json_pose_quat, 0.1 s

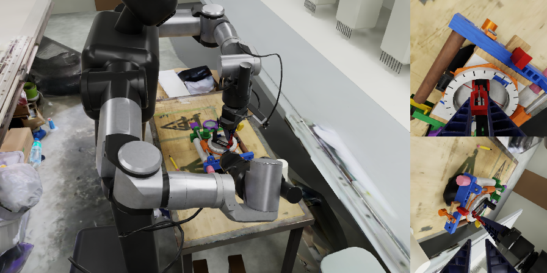R 264 -256 226, -14 82 -55, -52 41 75, 18. L 310 -40 153, -2 2 -100, -66 -75 0, 18. Camera 113 -981 905, 9 78 -62, 99 -12 0
{"right": {"position": [0.264, -0.256, 0.226], "rotation": [0.067, -0.271, 0.838, 0.468], "gripper": 0.018}, "left": {"position": [0.310, -0.040, 0.153], "rotation": [0.006, -0.936, 0.352, 0.012], "gripper": 0.018}}

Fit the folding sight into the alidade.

{"right": {"rotation": [0.067, -0.271, 0.838, 0.469], "gripper": 0.017}, "left": {"position": [0.309, -0.041, 0.154], "rotation": [0.006, -0.936, 0.353, 0.012], "gripper": 0.000}}
